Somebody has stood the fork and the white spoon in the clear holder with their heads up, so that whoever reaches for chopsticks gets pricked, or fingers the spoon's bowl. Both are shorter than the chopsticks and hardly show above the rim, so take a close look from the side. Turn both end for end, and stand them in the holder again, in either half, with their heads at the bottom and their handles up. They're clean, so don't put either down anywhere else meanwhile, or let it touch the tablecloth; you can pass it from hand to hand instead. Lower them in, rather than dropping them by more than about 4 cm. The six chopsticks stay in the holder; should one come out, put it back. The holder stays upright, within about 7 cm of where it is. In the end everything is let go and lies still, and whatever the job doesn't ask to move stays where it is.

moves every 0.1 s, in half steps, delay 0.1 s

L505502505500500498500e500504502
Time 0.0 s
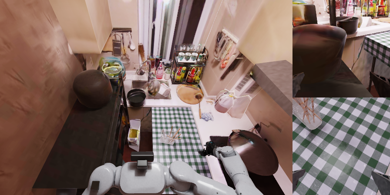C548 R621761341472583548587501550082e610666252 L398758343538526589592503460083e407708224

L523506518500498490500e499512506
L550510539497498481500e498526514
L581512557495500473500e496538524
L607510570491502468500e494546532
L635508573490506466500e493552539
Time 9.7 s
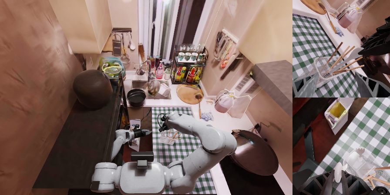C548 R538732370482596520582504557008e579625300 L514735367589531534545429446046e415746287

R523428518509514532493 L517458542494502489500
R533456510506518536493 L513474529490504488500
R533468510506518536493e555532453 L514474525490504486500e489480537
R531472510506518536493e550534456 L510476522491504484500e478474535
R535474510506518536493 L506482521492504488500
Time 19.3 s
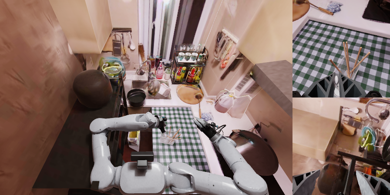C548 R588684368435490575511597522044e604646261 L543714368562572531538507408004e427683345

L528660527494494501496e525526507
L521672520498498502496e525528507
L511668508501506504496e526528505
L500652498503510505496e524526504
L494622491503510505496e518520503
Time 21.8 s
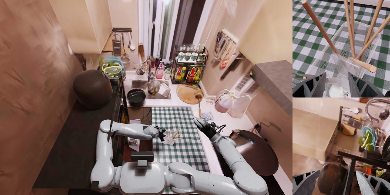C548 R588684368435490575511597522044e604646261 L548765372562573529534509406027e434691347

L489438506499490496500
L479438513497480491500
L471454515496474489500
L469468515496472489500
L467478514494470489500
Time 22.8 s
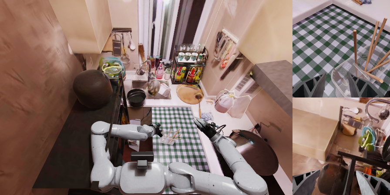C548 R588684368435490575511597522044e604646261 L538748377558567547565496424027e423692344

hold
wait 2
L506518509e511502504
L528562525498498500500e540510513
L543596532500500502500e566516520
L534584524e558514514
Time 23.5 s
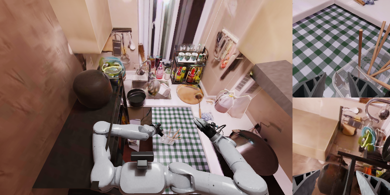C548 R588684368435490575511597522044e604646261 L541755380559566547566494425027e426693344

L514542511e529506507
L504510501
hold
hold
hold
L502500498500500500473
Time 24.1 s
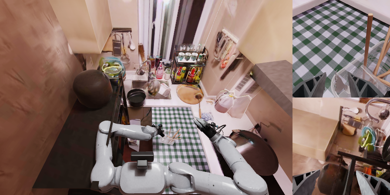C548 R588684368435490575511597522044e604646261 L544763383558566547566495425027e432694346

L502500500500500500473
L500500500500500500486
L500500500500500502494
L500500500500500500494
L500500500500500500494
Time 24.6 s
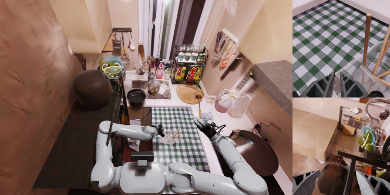C548 R588684368435490575511597522044e604646261 L544763383558567547566495425007e432694346

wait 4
L498474500502500502494
L496446501501500504494
L495410503505500505494
L491390504505500507494
L493380503505500507494
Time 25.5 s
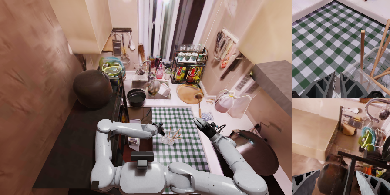C548 R588684368435490575511597522044e604646261 L543752382555569547566498425007e431688346

L493378507507500507494
L495380505507500507494
L495380507505500505494
L498394510497500491494
L499408518490498478494
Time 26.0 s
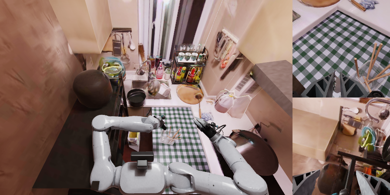C548 R588684368435490575511597522044e604646261 L541724381552571547566503425007e430673345

L496438522483496471494
L498456522481496468494
L498470520481496468494
L499470518481496468494
L499468518479496468494
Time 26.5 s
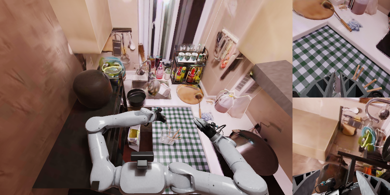C548 R588684368435490575511597522044e604646261 L542710385568562538564474427007e422675343

L498468520479496468494
L498468520479496470494
L499470518479496470494
L500468520481496468494
L498470520481496468494
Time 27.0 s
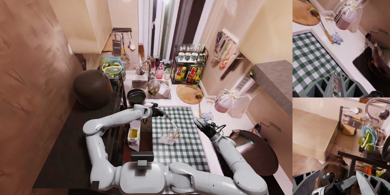C548 R588684368435490575511597522044e604646261 L543703388582549530555447435007e417681341

L499470518479496468494
L499470518479496468494
L499470518479496468494
L498470520479496468494
L499470518479498468494
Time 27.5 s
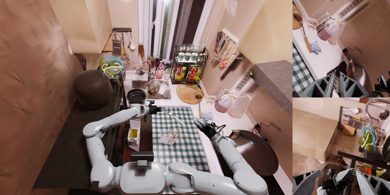C548 R588684368435490575511597522044e604646261 L544694392593526525535421450007e415689340

L499470518479498470494
L501472518481496470494
L503470517481496468494
L504476511483498473494
L502480511485500479494
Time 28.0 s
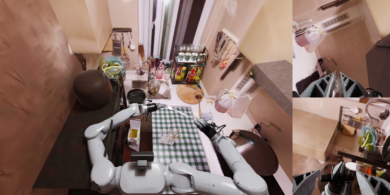C548 R588684368435490575511597522045e604646261 L544686396597503524512407465007e415696339

L501490504494500489494
hold
hold
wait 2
R479498525e506506511
R441496569e517516529
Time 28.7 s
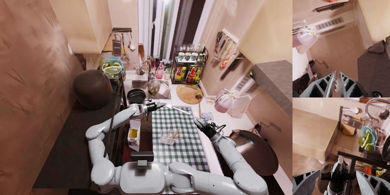C548 R588684369435491576511597522045e605647261 L544684397597497525505405470007e416699339

R425494576e520520536
R451498536e512514523
R484502507
hold
hold
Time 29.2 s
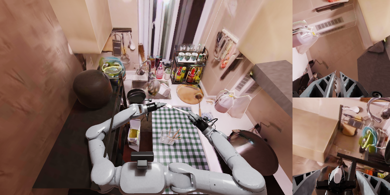C548 R579683379435490575511597522045e607649266 L544684397597497525505405470007e416699339

hold
R498502502500500500460
R498500502500500500460
R498500500500500500470
R500500500500500500489
R500500500500500500493
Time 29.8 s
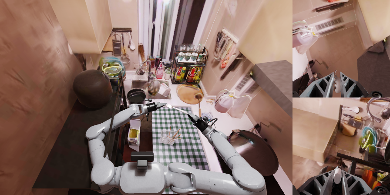C548 R578683379435490576511597522008e607649266 L544684397597497525505405469007e416699339

R500500500500500500493
R500500500500500500493
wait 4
L500500500500500500524
L500500500500500500524
L500500500500500500517
hold
hold
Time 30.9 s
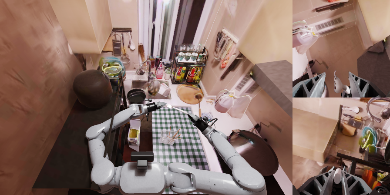C548 R578683379435490575511597522008e607649266 L544684397597497525505405469029e416699339

hold
hold
L478492498500500500540
L456486496500500500540
L425464499500498502539
L409446496500498502520
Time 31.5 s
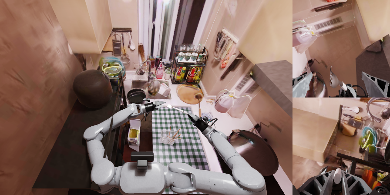C548 R578683379435490575511597522008e607649266 L538682396597497524505405470068e412698337

L401430497502498500508
L401434497
L439460499
L477486502
L498502500
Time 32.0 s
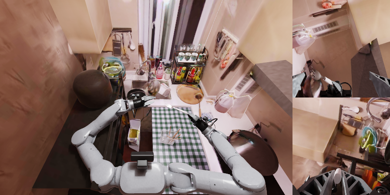C548 R578683379435490575511597522008e607649266 L520669395597497524505405470081e400692329

hold
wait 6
R496500499501498496493e498496500
R484502499499494484493e491484503
R470504499498488465493e479464506
R456508496497482447493e465446512
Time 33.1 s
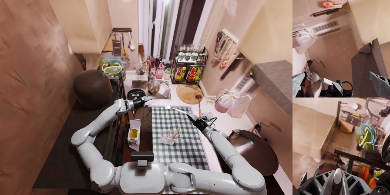C548 R576684379432496573518596522008e606647267 L519669395597498524505405470081e400692329

R448520497496478434493e454434518
R440532497493472424493e444428529
R437544499491466413493e434424539
R437554499492462409493e424426551
R439562501494458410493e416432560
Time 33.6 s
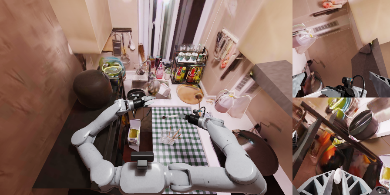C548 R561692378430547554568567529008e593631274 L519669395597498524505405470081e400692329

R441570502493452411493e415442568
R443570502495450416493e414454572
R446564505497450424493e417466568
R448560505497452437493e422476563
R452552506499460451493e435486555
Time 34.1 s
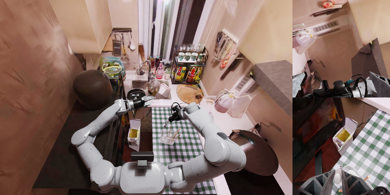C548 R547708379465589529578511561008e574619288 L519669395597498524505405470081e400692329

R462538505500468464493e450492542
R475524502500480478493e469496525
R490510500499492492493e488500512
hold
hold
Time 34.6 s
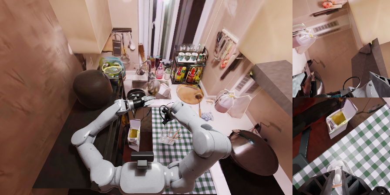C548 R541715379481595524565494575008e565618297 L519669395597498524505405470081e400692329

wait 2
R502516500498500500493e508506512
R506554503496496499493e534522535
R506600503494494499493e566546563
R504636499494496501493e592574577
R504652491493498505493e604598578
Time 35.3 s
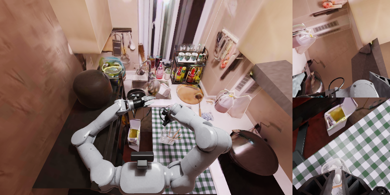C548 R543724381483596523563493577008e571621302 L519669395597498524505405470081e400692329

R505650485495500507493e604612563
R509634481499504506493e592612543
R511606482501508506493e573596523
R507566483499506506493e545562508
R500526490e520528502
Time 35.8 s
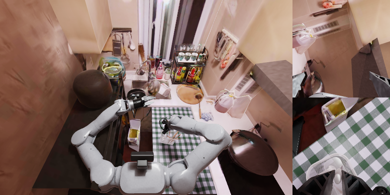C548 R546759380482595524565493576008e593646316 L519669395597498524505405470081e400692329

R496506497
hold
hold
hold
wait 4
R500500500500500500521
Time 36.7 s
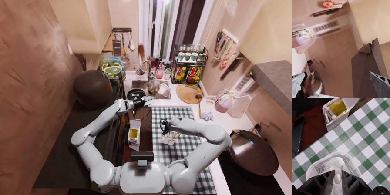C548 R546761379481595523565495576008e596650316 L519669395597498524505405470081e400692329

R500500500500500500521
R500500500500500500516
hold
hold
hold
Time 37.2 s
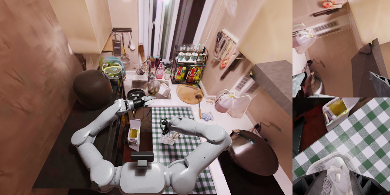C548 R546761379481595523565495576028e596649315 L519669395597498524505405470081e400692329

hold
R501476496
R501452494
R508424489
R517410483
R530408479502502500540
R539412473502502500540
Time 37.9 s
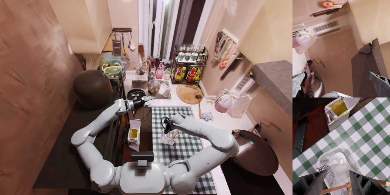C548 R549746375481596522565495576034e598644305 L519669395597498524505405470081e400692329

R544414469504500501540
R544414469504500501522e496462410
R535426474504502503510e481456425
R536438480
R520468489
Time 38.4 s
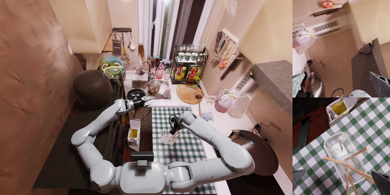C548 R559727367480595523565496576082e600638287 L519669395597498524505405470081e400692329

R506488499
hold
hold
hold
hold
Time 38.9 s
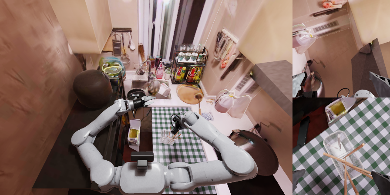C548 R560724367481595524565494576082e599636283 L519669395597498524505405470081e400692329

hold
hold
hold
hold
hold
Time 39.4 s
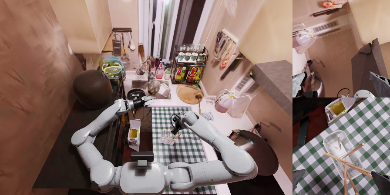C548 R560724367481595524565494575082e599636283 L519669395597498524505405470081e400692329

hold
hold
hold
hold
hold
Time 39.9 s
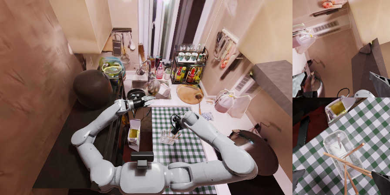C548 R560724367481595524565495575082e599636283 L519669395597498524505405470081e400692329

done
